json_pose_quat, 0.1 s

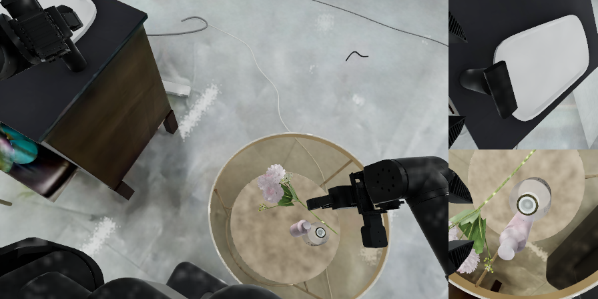R 418 -89 141, -15 33 -93, -58 74 35, 45. L 370 626 485, 31 64 -71, 90 -44 -1, 86. Camera 142 65 989, 33 18 -93, 48 -87 0
{"right": {"position": [0.418, -0.089, 0.141], "rotation": [0.018, 0.313, -0.932, -0.183], "gripper": 0.045}, "left": {"position": [0.370, 0.626, 0.485], "rotation": [0.204, -0.785, -0.487, -0.323], "gripper": 0.086}}

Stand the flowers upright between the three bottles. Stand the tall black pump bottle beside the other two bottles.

{"right": {"position": [0.426, -0.081, 0.136], "rotation": [0.004, 0.419, -0.896, -0.148], "gripper": 0.039}, "left": {"rotation": [0.203, -0.786, -0.487, -0.324], "gripper": 0.085}}
